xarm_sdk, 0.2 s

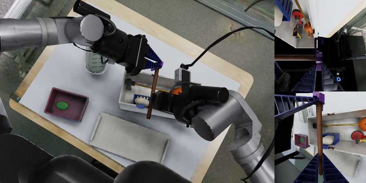R 303 77 224, 2 57 -82, 28 -79 -55, 11. L 414 120 236, 25 -70 -67, 94 35 0, 14. Camera 149 44 1125, 17 10 -98, 50 -86 0
right.set_servo_cartesian([303.0, 76.5, 224.3, -146.2, -10.2, 13.1])
right.set_gripper_position(93)
left.set_servo_cartesian([414.4, 119.7, 236.1, -179.7, 47.9, 110.5])
left.set_gripper_position(111)

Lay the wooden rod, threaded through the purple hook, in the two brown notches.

right.set_servo_cartesian([303.0, 76.6, 224.4, -146.2, -10.2, 13.1])
right.set_gripper_position(3)
left.set_servo_cartesian([405.6, 116.3, 236.2, -179.4, 47.9, 110.5])
left.set_gripper_position(0)
